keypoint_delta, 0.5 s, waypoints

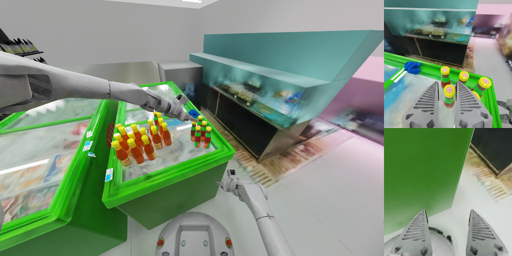R 244 839 374, -2 88 48, 100 1 2, 119. L 13 429 617, 57 65 51, 66 0 -75, 49. Base. Camera 761, 0 64 77, 100 0 0

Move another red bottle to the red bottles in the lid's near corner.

R500500500500499500500499500 L500463501504499498498499504 B500500500
